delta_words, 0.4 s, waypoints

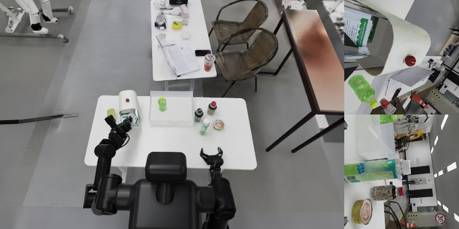R 255 1322 488, -10 2 99, 99 9 10, 107. L -286 1229 644, 20 43 88, 85 -52 7, 16. Camera 1422, 0 88 48, 100 0 0

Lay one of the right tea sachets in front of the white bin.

L right 2 down 2 away 8 tipaway 0 close 16
